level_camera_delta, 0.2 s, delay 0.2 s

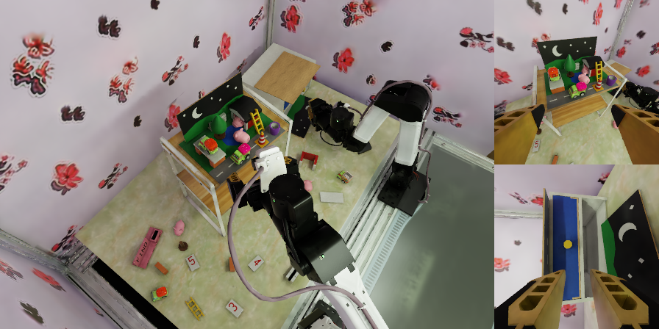R 243 926 824, -45 15 88, 13 99 -10, 32. L 21 598 349, -36 34 87, 92 -1 38, 93. Camera 1024, 0 86 52, 100 0 0

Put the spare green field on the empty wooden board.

R491460504511499516499 L500500500500500500500
